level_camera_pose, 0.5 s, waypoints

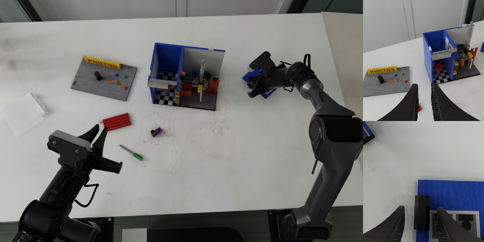R 266 925 491, -34 87 37, 73 0 68, 34. L -184 646 211, 27 38 88, 94 7 -32, 13. Camera 957, 1 94 35, 100 -1 0
R567731373466587537573500568034 L454661303527538588594507468013

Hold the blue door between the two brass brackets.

R567731373466587537573500568000 L454662303527539588594507468012
